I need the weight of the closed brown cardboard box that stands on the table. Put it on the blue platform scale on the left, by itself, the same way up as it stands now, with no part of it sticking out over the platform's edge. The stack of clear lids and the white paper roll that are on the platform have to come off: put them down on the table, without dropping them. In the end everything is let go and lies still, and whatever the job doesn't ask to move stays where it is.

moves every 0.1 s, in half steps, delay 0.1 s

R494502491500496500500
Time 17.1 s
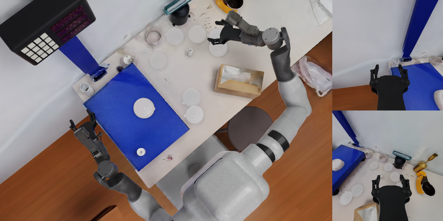C583 R551827376425557534541500591072e638827294 L415831286448529580584499555073e494854182

R487502479500494500500
R472506452500486500500
R460510431500478500500
R447514408500470500500
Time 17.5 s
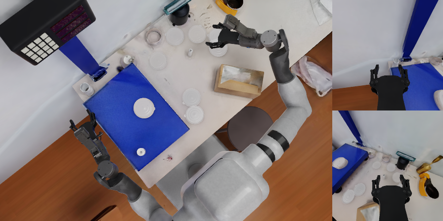C583 R547827368422557527533500594072e638827293 L415831286448529580584499555073e494854182

R437516394498466499500
R432516386498464499500e511490498
R433516385500462500500e511488502
R435520386501464498500
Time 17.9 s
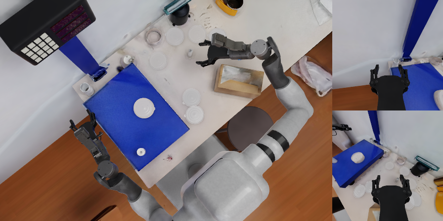C583 R534830346418557508509500600072e639827293 L415831286448529580584499555073e494854182

R433518385499464497500
R432512383500462500500
R433512385500462500500
R433514385500462500500
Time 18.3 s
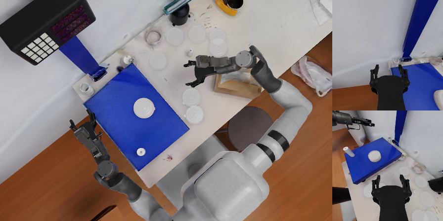C583 R520833324419557487484500599072e636826296 L415831286448529580584499555073e494854182

R433512385500462500500
R433514385500464500500e454502536
R433512385500464500500e444504537
R435512383500462500500
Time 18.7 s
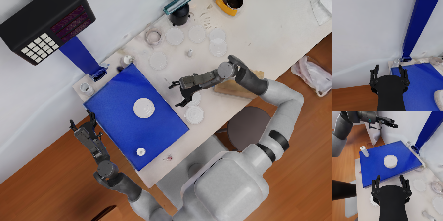C583 R507836301425557467460500592072e626828302 L415831286448529580584499555073e494854182

R436512384500462500500
R437514387500462500500
R434514387500464500500
R436514388500464500500
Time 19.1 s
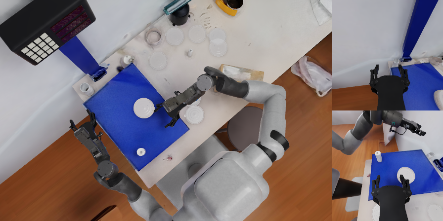C583 R494839278436557449438500578072e609830308 L415831286448529580584499555073e494854182

R436514388500464500500e394496517
R446512405501468498500e405488515
R455512421501474498500
R468510447501482498500
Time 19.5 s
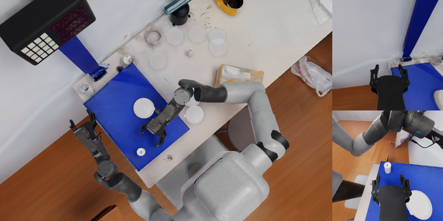C583 R483840258449557436422500562072e592831310 L415831286448529580584499555073e494854182

R479508467501488498500
R489504488
R498502496e498492506
Re504492508
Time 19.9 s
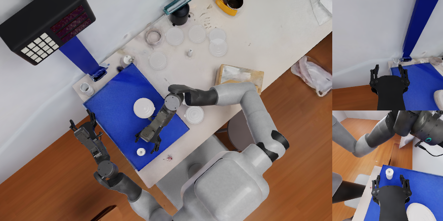C583 R481841254453558433419500558072e585830310 L415831286448529580584499555073e494854182

hold
hold
hold
R496508495
R494514491
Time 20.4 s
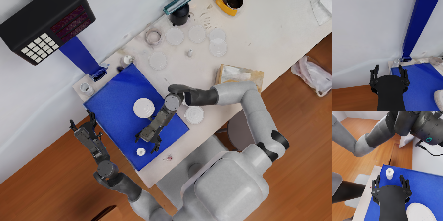C583 R480842254452558434419500558072e585830310 L415831286448529580584499555073e494854182

R489530480
R486544474
R486542471
R486534474
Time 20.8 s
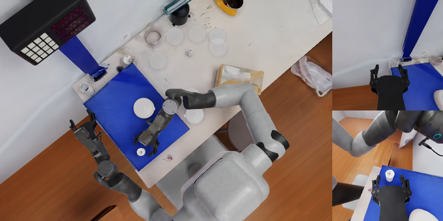C583 R478848250452558434419500558072e584832308 L415831286448529580584499555073e494854182

R488522482
R493514488
R496506495
R498504499
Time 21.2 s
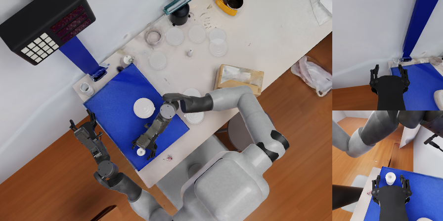C583 R476851247453558434419500558072e582833306 L415831286448529580584499555073e494854182

R500504500
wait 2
R500502500500500500460
R500502500500500500460
R500502500500500500460
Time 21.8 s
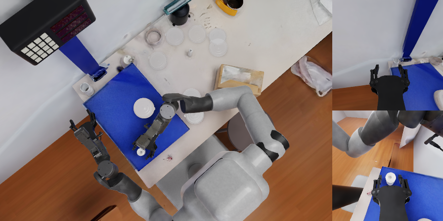C583 R476851247453558434419500558043e582833306 L415831286448529580584499555073e494854182

R500502500500500500460
R500502500500500500468
R500502500500502500468
R500502500500502500468
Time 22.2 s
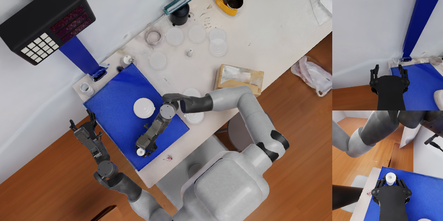C583 R476851247452558434419500558033e582833306 L415831286448529580584499555073e494854182

hold
hold
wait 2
R501494503
R502488504
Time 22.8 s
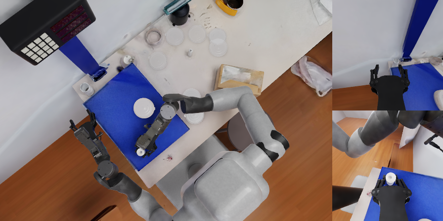C583 R476851247452558434419500559033e583833306 L415831286448529580584499555073e494854182

R512476515
R519464525499502502490
R533460544499506502490
R544460556501508503490
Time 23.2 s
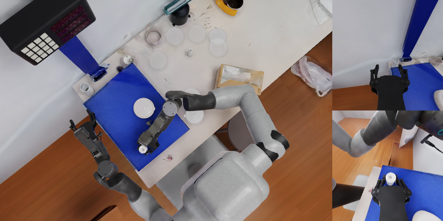C583 R480846252451558435420501560033e588832308 L415831286448529580584499555073e494854182

R556470570501510503490
R562476576499512502490
R566480581499512502490
R566478581501512503490
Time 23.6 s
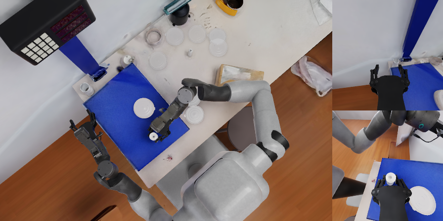C583 R493843268446558439425501567033e604827311 L415831286448529580584499555073e494854182

R566480581501512503490
R566480581501512503490e590450506
R564482580502512501490e588442502
R563484582502512501490
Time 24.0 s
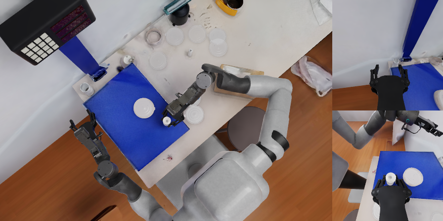C583 R506840284441558444432500573033e621820311 L415831286448529580584499555073e494854182

R556498567500510500490
R546512560500510500490
R532534539
R520550528
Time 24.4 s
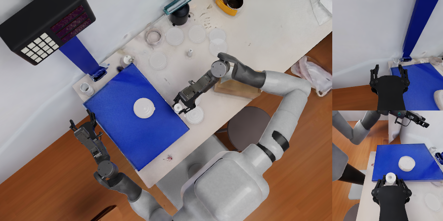C583 R516842296437558448436500577033e632813309 L415831286448529580584499555073e494854182

R508568513
R502580504e504510491
R499584497e498516492
R501584498
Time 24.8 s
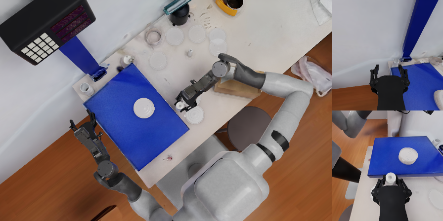C583 R517858298437558448436500577033e634815307 L415831286448529580584499555073e494854182

R499574497
R498566496
R497548498
R497536501
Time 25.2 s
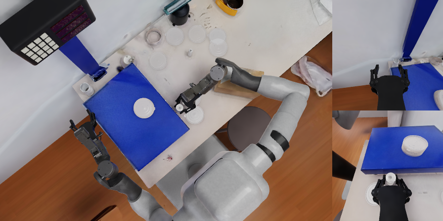C583 R518871297438558448436500577033e633818306 L415831286448529580584499555073e494854182

R496518502
R497510501
hold
hold
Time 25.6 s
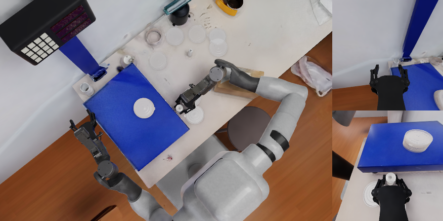C583 R518874297438558448436500577033e632820305 L415831286448529580584499555073e494854182

hold
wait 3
R498500499500502500523 L500500500500500500482
R498500499500502500523 L500500500500500500482
R501498498500500500521 L500500500500500500487
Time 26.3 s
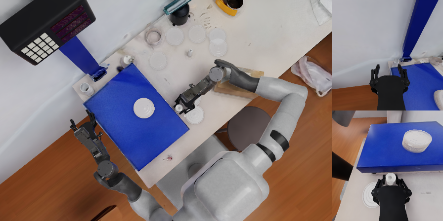C583 R517875297437558448437500578049e632820305 L415831286448529580584499555058e494854182

R501496498500500500506
R501496498
R498494499
R498494499
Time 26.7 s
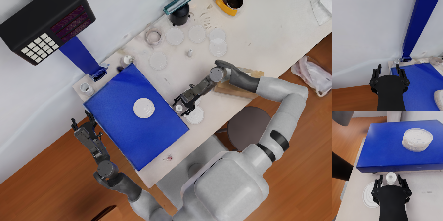C583 R517875297437558449437501578054e632820305 L415831286448529580584499555055e494854182

R502488501 L507502500498504499500
R505482503 L516506498496508499500
R510468510 L532512495492516502500
R515456513 L547518495487524501500
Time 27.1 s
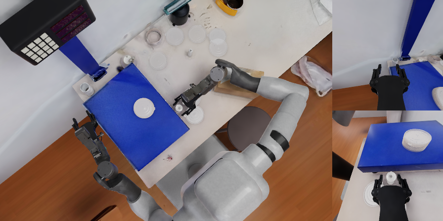C583 R519873298437558448437501578054e633818306 L419832286453531583587500549055e492854179

R512442515503498502500 L563526492483532500500
R505434513506498502500 L573528492480538501500
R485434512509496501500 L577532490478542500500
R469442510509496501500 L577530490478542500500
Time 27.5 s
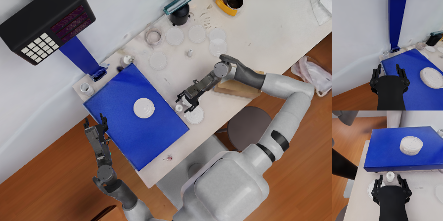C583 R520862301438560449436499577054e634815307 L434838285477543587597504524055e484850169

R449454511511496502500 L576530489477540501500
R438466513512494501500 L577528490477540501500
R429472515513494499500 L578528492477540501500e432448468
R428474516513496499500 L576528491478540500500e433444478
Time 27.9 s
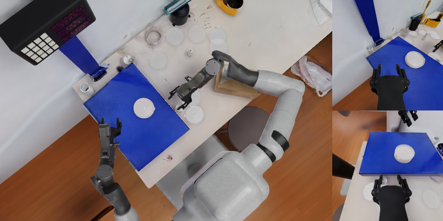C583 R509856304440565453434494575054e624817312 L450844283502556583600505494055e472842162

R428474516512494501500e430494532 L573530489479540503500
R428476516512494501500e429486534 L572530491480540501500
R438478516513496499500 L563526492483536500500
R449482511510496500500 L552520494484530502500
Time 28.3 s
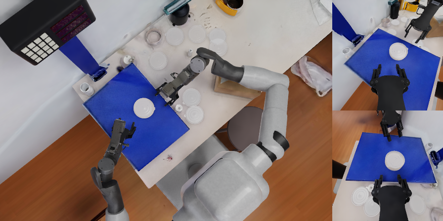C583 R495853307442569456432488572054e611817317 L466850281524567571594501466055e462834161

R466486508507498500500 L534514496489520502500
R477490506 L518508498494512501500
R489492502e493482510 L506504499
R497494501e499482509 Le492490502
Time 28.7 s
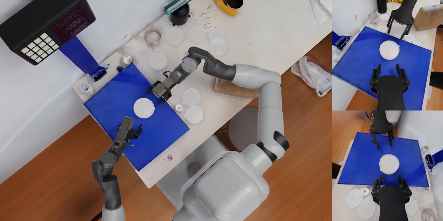C583 R490851307442570458431486571054e605816319 L471851281531570564590500457055e458830163

R501496503 Le493490500
R500496500 L496500499
R500494500
R500494500
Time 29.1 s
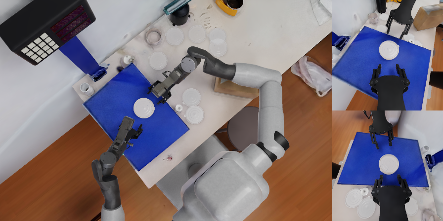C583 R490851308443570458431486571054e605815319 L471851281531570564590500457055e457829163

R500494500
R498494499
R498496499
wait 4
R499506497 L504510505
R498518496 L507518512
R494534491 L517530521
R489548488 L521538529
R485540483 L523532530
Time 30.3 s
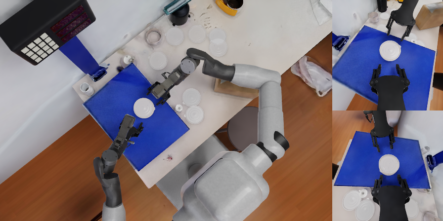C583 R488856307442570458431485571054e604816319 L472856285530570564590501457055e458831165

R484528482e486500503 L521522529
R486512485e489492505 L516504523
R496508485 L513496516
R501490481 L514476512e488490514
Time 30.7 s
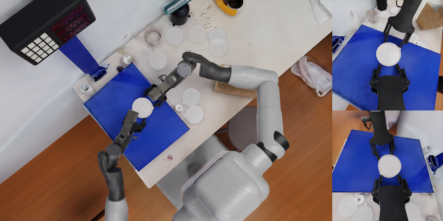C583 R485858306441570460433484572056e602816319 L474859288529571564591500458055e459833169

R502474479 L513460509e483484515
R500466478497494501500 L513454506
R500468478497494501500 L513458506
R500482478497494501500 L513470506
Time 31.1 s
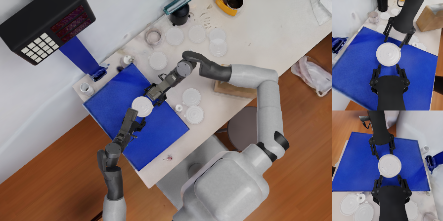C583 R485853306442571461433485573056e602815320 L474854288529572563591500458055e457831170

R500492478497494501500 L513480506
R503498478496494499500 L514486505
R503498478496494499500 L514488505
R503498478496494499500 L514488505
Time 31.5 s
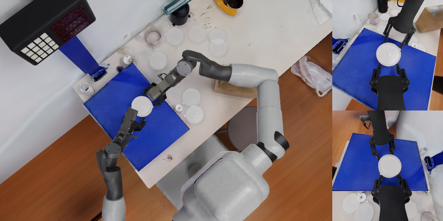C583 R485852306442571460433485572056e602814320 L474854289529572563591500458055e456830171

R502498479497496501500 L513488506
R502500479 L513488506
R502500479496496499500 L513488506
R502500479496494499500 L513488506
